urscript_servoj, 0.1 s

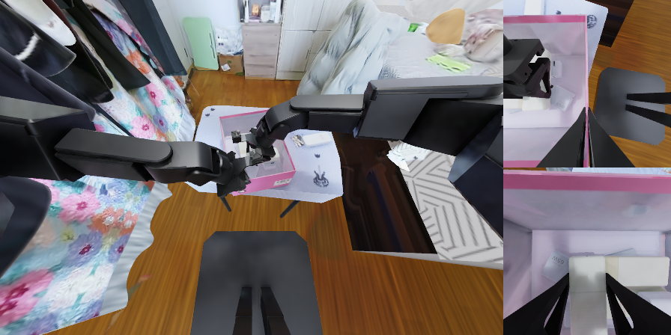R joints -71 22 97 -86 -62 33 46, 500 25 51, -8 43 -90, 98 21 1, 51. L joints 69 -42 -105 129 62 13 -43, 386 37 95, 11 -55 -82, -98 -19 -1, 2. Torso joints 120. Base. Camera 220 24 472, 49 0 -87, 0 -100 0
servoj([-1.2403, 0.3801, 1.6956, -1.5094, -1.0876, 0.5680, 0.8002]) # right
rq_move(124) # right
servoj([1.2116, -0.7258, -1.8392, 2.2428, 1.0757, 0.2299, -0.7565]) # left
rq_move(249) # left
set_torso([0.120])
set_base([0.000, 0.000, 0.0000])

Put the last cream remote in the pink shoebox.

servoj([-1.2382, 0.3797, 1.6956, -1.5046, -1.0860, 0.5707, 0.7977]) # right
rq_move(229) # right
servoj([1.2118, -0.7247, -1.8367, 2.2402, 1.0742, 0.2301, -0.7523]) # left
rq_move(255) # left
set_base([0.000, 0.000, -0.0006])
